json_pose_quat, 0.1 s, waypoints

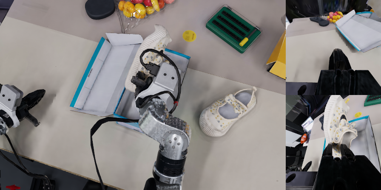R 398 96 172, 72 45 -53, 15 -85 -50, 21. L 287 355 68, 91 -24 -34, -25 -97 1, 0. Camera 84 -36 883, 35 15 -93, 40 -92 0
{"right": {"position": [0.398, 0.096, 0.172], "rotation": [0.271, -0.875, 0.036, -0.400], "gripper": 0.021}, "left": {"position": [0.287, 0.355, 0.068], "rotation": [0.077, 0.812, -0.099, 0.569], "gripper": 0.000}}

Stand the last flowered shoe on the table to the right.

{"right": {"position": [0.411, 0.066, 0.194], "rotation": [0.196, -0.863, 0.026, -0.465], "gripper": 0.000}, "left": {"position": [0.287, 0.356, 0.068], "rotation": [0.074, 0.814, -0.098, 0.569]}}
